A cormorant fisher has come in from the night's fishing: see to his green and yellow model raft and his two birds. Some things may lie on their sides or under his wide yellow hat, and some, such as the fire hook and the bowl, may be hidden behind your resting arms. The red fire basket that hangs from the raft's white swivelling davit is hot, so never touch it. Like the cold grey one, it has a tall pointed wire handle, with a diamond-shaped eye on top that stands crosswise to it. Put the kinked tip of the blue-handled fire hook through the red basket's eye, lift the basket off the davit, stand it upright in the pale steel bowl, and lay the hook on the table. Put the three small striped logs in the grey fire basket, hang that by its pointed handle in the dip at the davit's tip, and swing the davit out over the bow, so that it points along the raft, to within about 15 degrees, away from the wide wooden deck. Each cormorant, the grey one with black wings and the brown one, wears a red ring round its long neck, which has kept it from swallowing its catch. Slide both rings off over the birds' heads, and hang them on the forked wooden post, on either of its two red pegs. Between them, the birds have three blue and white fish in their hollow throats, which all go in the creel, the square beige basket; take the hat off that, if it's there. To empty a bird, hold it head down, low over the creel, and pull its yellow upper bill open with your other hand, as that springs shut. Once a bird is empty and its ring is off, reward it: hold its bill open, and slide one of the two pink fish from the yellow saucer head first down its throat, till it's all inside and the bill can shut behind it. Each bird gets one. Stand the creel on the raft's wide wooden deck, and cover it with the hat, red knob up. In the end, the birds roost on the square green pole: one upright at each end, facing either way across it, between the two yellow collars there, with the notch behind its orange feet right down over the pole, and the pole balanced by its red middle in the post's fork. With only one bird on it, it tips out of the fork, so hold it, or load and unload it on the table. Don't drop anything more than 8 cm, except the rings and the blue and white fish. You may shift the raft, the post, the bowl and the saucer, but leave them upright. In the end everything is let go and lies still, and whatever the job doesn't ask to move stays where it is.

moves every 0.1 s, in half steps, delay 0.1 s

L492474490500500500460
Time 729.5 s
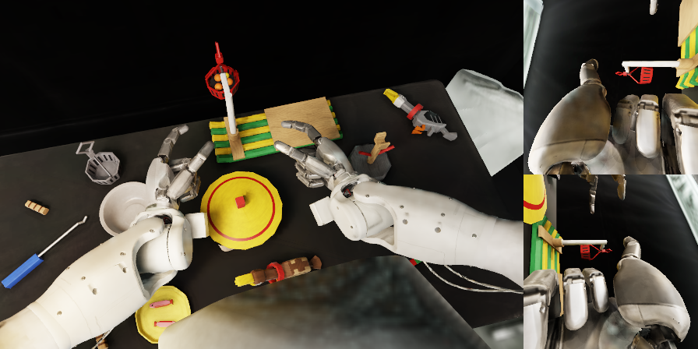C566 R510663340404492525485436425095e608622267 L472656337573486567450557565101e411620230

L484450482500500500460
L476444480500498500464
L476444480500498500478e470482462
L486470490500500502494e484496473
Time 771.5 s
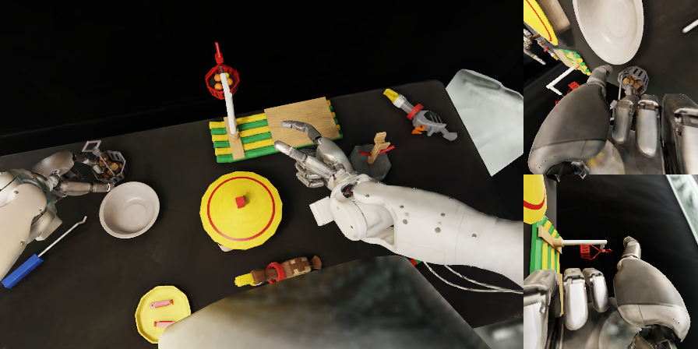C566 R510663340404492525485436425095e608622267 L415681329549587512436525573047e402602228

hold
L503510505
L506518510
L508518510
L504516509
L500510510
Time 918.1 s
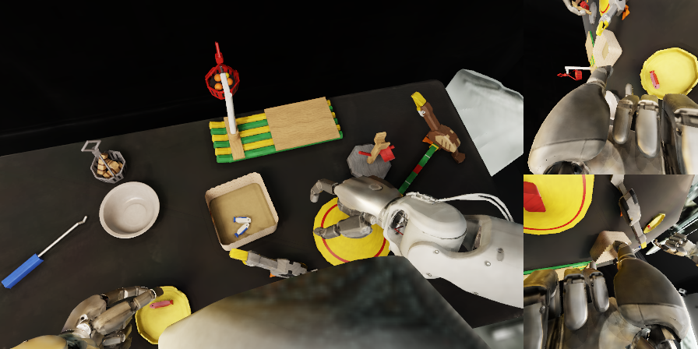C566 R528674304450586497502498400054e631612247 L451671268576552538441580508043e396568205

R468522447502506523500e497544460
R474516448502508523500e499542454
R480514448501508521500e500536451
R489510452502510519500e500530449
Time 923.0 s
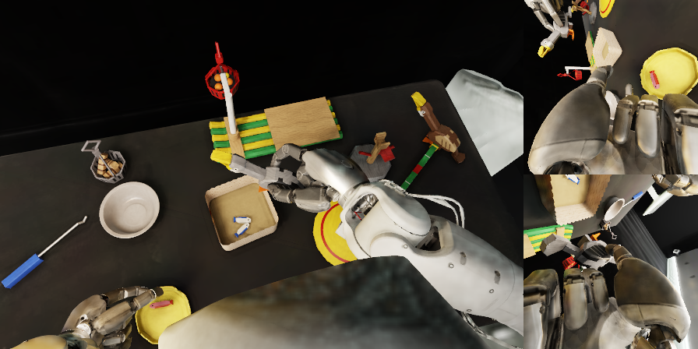C566 R506651315425565513483500401028e615636245 L451671268576552538441580508044e396568205

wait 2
R496500499500498500490e499500504
R484500500504492499490e495498513
R467498498509484498490e488496524
R453496497511478497490e481492536
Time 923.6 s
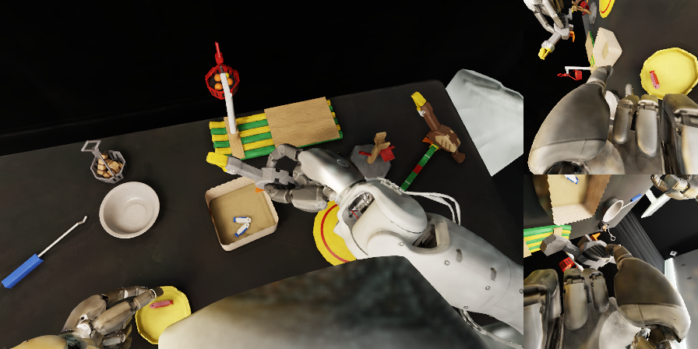C566 R504651315425565511488502401028e614635247 L451671268576552538441580508044e396568205

R442498494516472494490e476488548
R436500492519464490490e470482554
R434504490522460487490e466472562
R439510489525458483490e465462566
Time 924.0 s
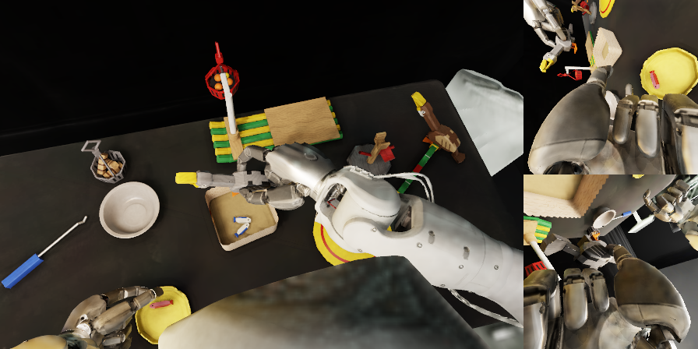C566 R491651314427569501512515402028e608632258 L451671268576552538441580508044e396568205

R447514491524454479490e463454567
R458520496525454473490e461444567
R474524504526456469490e462434563
R496528516525458465490e463426557
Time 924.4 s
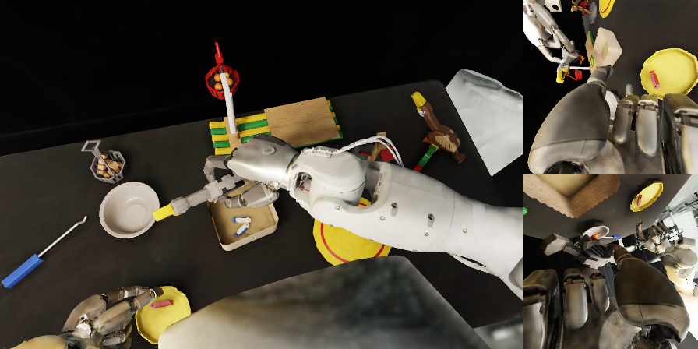C566 R481656312442581493548526416028e600621272 L451671268576552538441580508044e396568205

R515524531526462463490e465420549
R533520543525466459490e467416541
R546510555523472458490e469416534
R555498561522478462490e473420524
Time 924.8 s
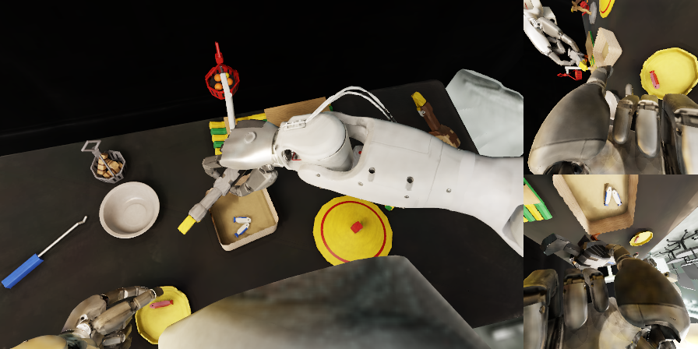C566 R486661320471596496576521438028e593604282 L451671268576552538441580508044e396568205

R562490565519484464490e480426516
R561482562516490467490e481434510
R553478552513494472490e486448505
R542482539509496480490e489462501
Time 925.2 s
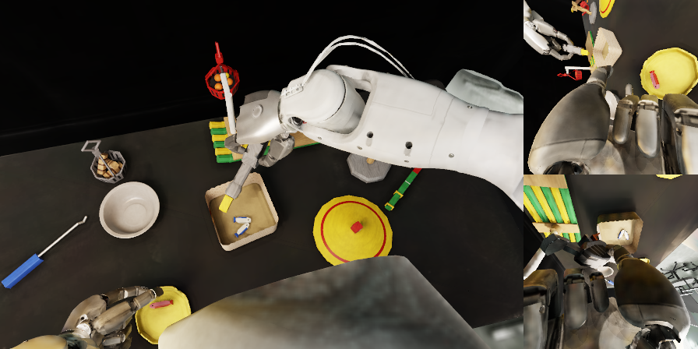C566 R498658333496600508586507449028e589589285 L451671268576552538441580508044e396568205

R523488522505498489490e494478501
R508494508e498492500
hold
hold
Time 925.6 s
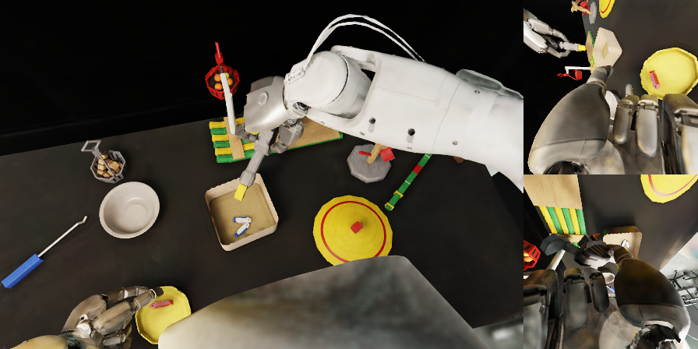C566 R503656337503599511587503450028e588585286 L451671268576552538441580508044e396568205

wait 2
L502500500498500500500e500500502
L501502502497498497500e501502504
L501506506497496497500e500504508
L501508511495494497500e501506515
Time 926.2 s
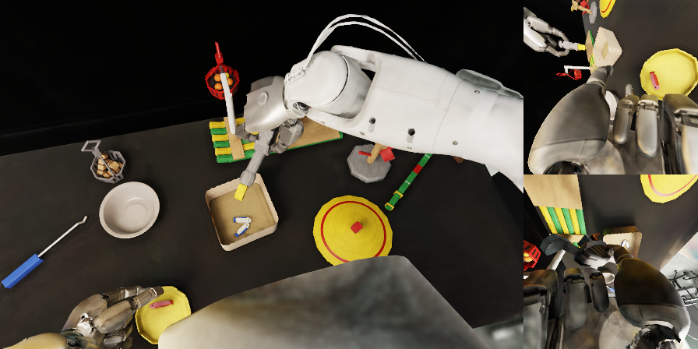C566 R503656337503599511587502450027e588585286 L452672269576552539442581506044e396569205

L503510513493492496500e500508516
L505512514491490496500e502512519
L508514516489488493500e501516523
L514516520488486491500e502518525
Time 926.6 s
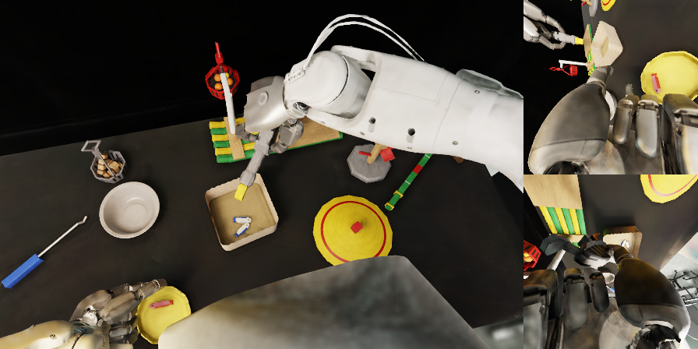C566 R503656337504599511587502450027e588585286 L453674272576551541445583498044e396571209

L518518521484484488500e502522527
L524518520485484486500e502526527
L530516522483482484500e502530527
L536516521480480481500e504534526
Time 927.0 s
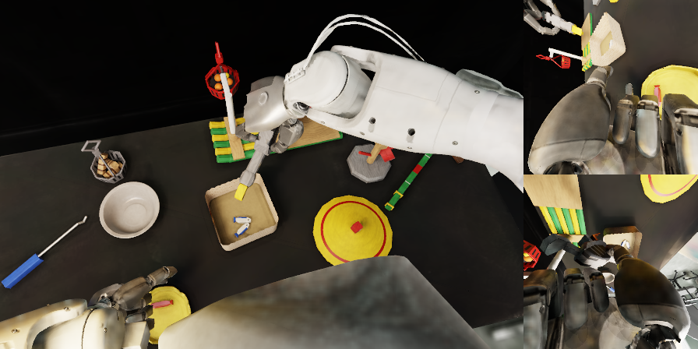C566 R503656337504599511587502450027e588585286 L457677277575548545455587482044e396576215

L542516521481480479500e504540526
L548514522479478476500e504544524
L552510521476476471500e505546520
L555508518477476470500e506548516
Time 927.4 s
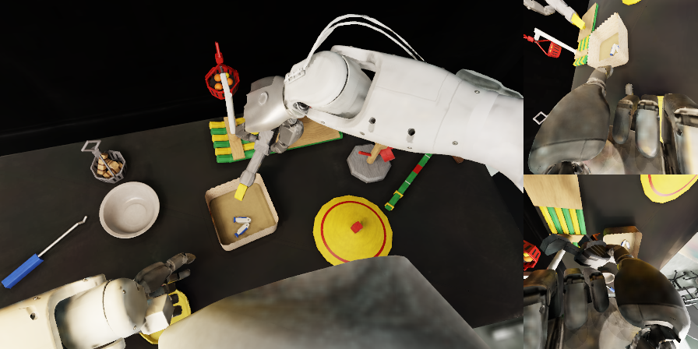C566 R503656337504599511587502450027e588585286 L467680282575542550475589463044e397585220

L555504518475474467500e507550512
L555500518474474465500e508552508
L555494520472474462500e509554504
L553490519470472462500e509556498
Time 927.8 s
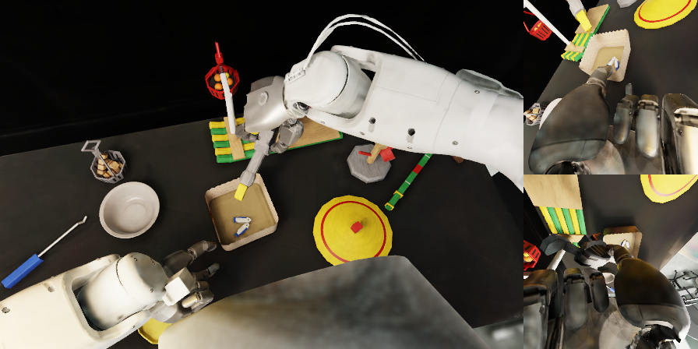C566 R503656337504599511587502450027e588585286 L479679287574533558508583444044e399596222

L547488520473472460500e510556494
L538486520473472460500e511552490
L531480524473472460500e510550486
L523478524473472458500e511548482
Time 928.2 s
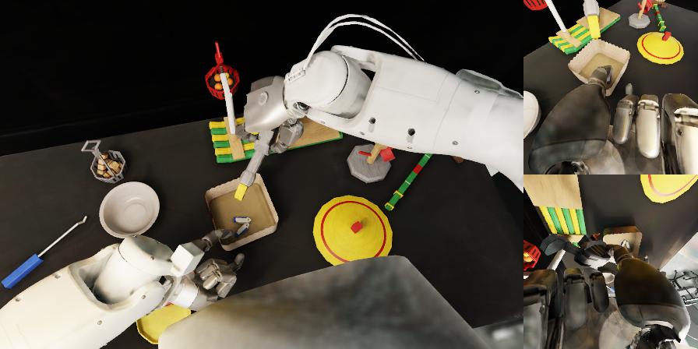C566 R503656337504599511587502450027e588585286 L488676292569524568543562434044e401607221

L512480526475474459500e511544480
L504480526479474462500e510540478
L498480524480474464500e510536478
L490484522479478468500e510532478
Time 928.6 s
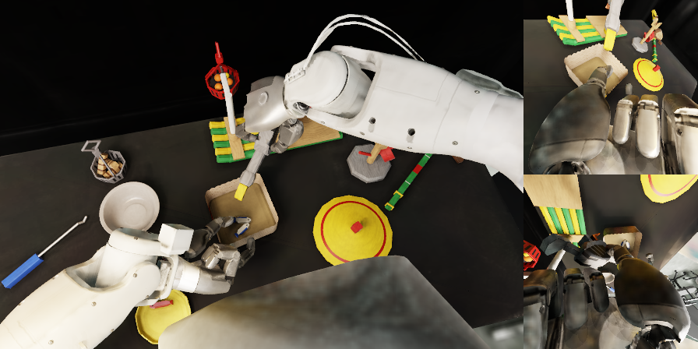C566 R503656337504599511587502450027e588585286 L490671298560517578571533438044e403616216

L486486521482480471500e510530478
L483486518486480474500e507524479
L482490514489484477500e507518481
L485494511492488482500e506514485
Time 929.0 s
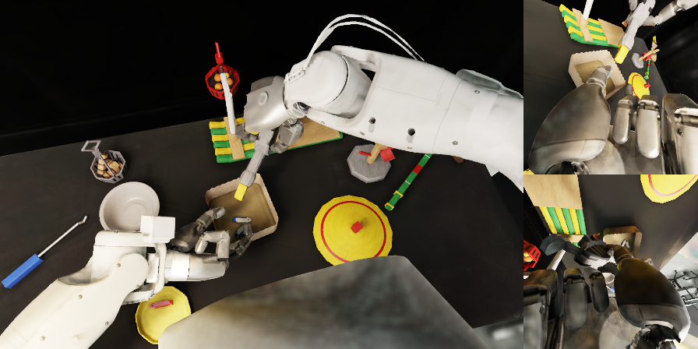C566 R503656337504599511587502450027e588585286 L487668302551515585585509447044e404622212

L490496508493490488500e505510489
L495498505496496493500e503506495
Le500502498
hold
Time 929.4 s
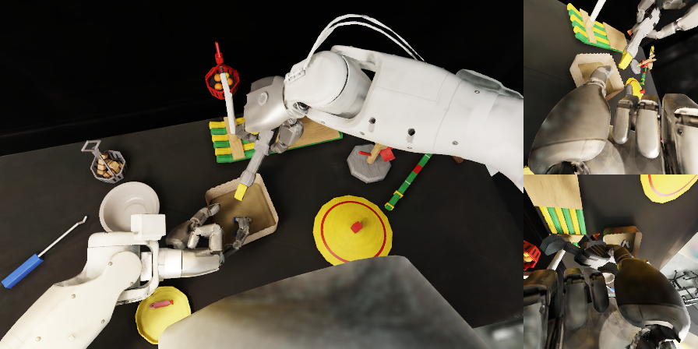C566 R503656337504599511587502450027e588585286 L485667304547514587588500452044e405624210

hold
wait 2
L511504521e510506519
L533510560e527514558
L540508563e531512565
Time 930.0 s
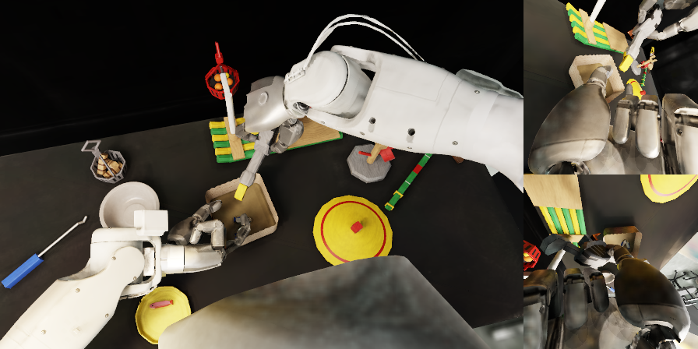C566 R503656337504599511587502450027e588585286 L486668308548515587588500452044e406625213

L523500530e515504531
L504500507
hold
hold
